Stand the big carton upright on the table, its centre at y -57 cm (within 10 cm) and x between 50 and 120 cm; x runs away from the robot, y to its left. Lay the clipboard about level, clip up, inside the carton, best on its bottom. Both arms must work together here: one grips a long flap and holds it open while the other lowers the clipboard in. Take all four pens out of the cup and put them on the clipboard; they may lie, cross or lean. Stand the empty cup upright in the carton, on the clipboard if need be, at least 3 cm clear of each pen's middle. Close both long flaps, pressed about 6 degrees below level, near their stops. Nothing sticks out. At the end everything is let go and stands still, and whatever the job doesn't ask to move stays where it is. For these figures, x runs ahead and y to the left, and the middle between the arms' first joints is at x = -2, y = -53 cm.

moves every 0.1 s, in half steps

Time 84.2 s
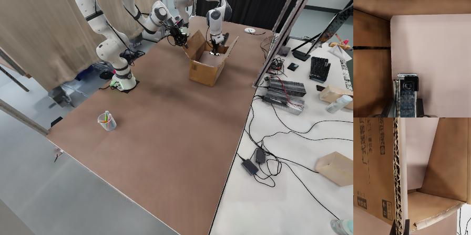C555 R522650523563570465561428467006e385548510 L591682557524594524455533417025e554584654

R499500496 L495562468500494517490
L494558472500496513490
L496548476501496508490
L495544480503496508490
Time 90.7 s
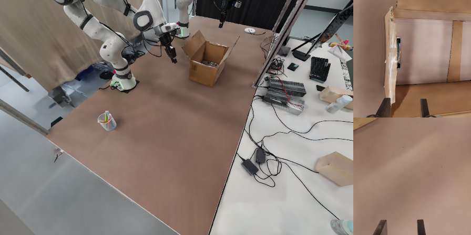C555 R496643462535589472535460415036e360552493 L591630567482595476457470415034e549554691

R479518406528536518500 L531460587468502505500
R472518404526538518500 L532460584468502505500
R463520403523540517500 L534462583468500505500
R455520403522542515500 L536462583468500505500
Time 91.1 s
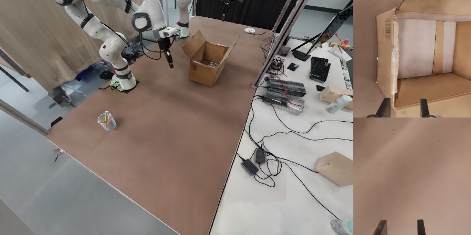C555 R491644451525594479518474405036e361551491 L596621577474588460460453421034e542549699

R448520408521544512500 L525480565478500499500
R443520412521544512500 L510496547488500496500
R436520416519546510500 L496508529498502494500
R429518421518546509500 L489514517
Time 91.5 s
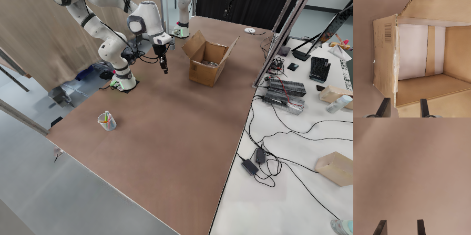C555 R482645439518597484497484401036e362551493 L599618582473584453461446425034e537547703

R425516425516546509500 L492516513
R420516429515546507500 L494516513
R417514434513546506500 L495512510
R414514437513546506500 L498508507
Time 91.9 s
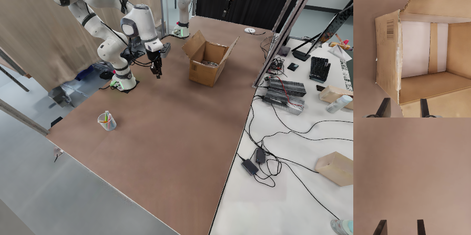C555 R471647430512598487474491404036e360551495 L598619584473585455460447425034e536547704

R410516443513546506500 L503502503
R407518446512546504500 L506500500
R403520449510544505500 L508500497
R400522453510544503500 L505500496
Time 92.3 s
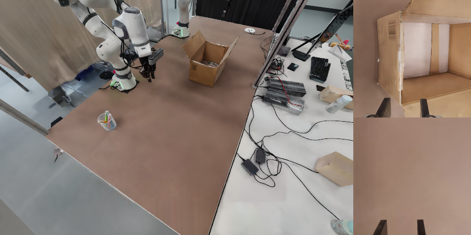C555 R460647424509599490455495411036e359553499 L598620585474585455459448425034e535546704

R397522456510544503500 L503500497
R395522457508544504500
R394522457506544504500
R394522457506542504500
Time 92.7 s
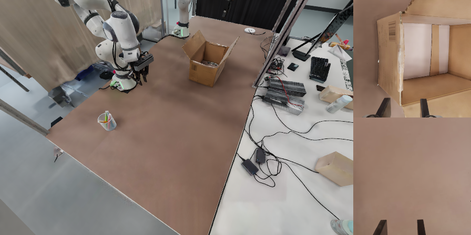C555 R446649417508599493434500425036e357555505 L598620584475585454459448425034e535546704

R392522458505542507500
R390522459505542507500
R388522459505542507500
R388522459505542507500
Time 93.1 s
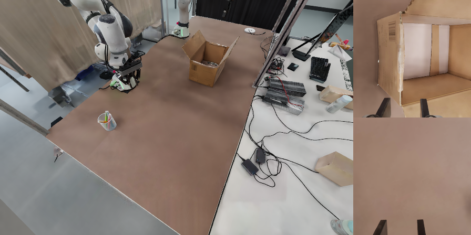C555 R434650413506600494421501438036e357556510 L598620584475585454459448425034e535546704

R386522460505542507500
R387522462505542507500
R387522462505542507500
R387522462505542507500
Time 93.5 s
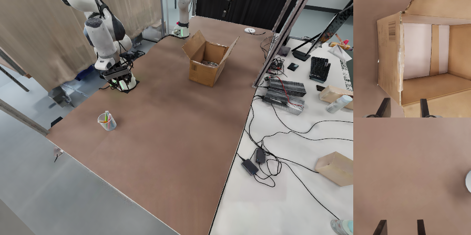C555 R418651407505600495409503459036e359556514 L598620584475585454459448425034e535546704

R387524462505542509500
R387524462507542508500
R386524460507542508500
R382522455508542510500
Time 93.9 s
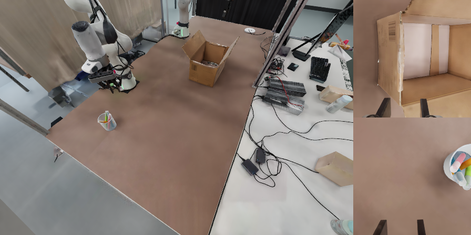C555 R405653404505600496402504479036e362556517 L598620584475585454459448425034e535546704

R386520454508540510500
R397520454508536510500
R409520458508532510500
R430518465506522511500
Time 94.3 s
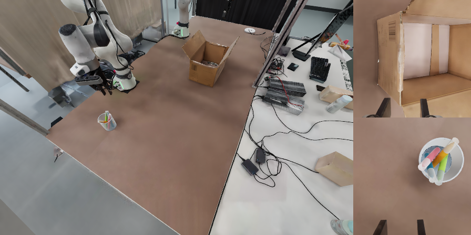C555 R394654400504600498400504497036e365555515 L598620584475585454459448425034e535546704

R435518468506518511500
R441518470503514509500
R441518472503514509500
R444516473503512509500
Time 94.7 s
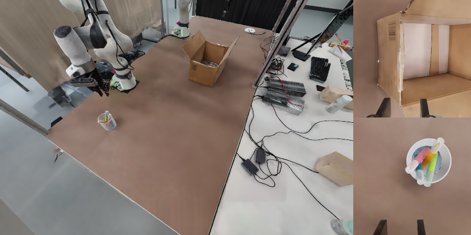C555 R390654399504600499400504504036e367553514 L598620584475585454459448425034e535547704

R446516473503512509500
R448516474503510509500
R448516474503510509500
R448516474503510509500
